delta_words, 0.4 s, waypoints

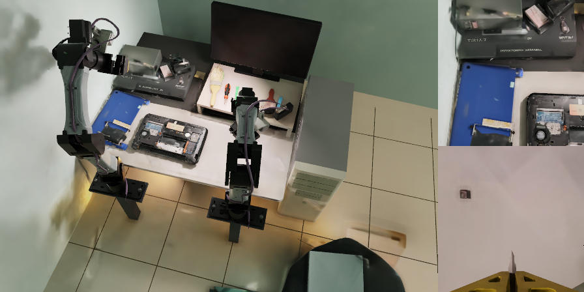R 91 1163 700, 4 100 4, 60 1 -80, 3. L -365 909 854, 16 78 60, 97 -2 -23, 94. Camera 1284, 0 86 51, 100 0 0

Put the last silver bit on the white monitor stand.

R right 47 up 4 away 160 tipaway 5 ccw 27 tipright 3 close 3 L right 0
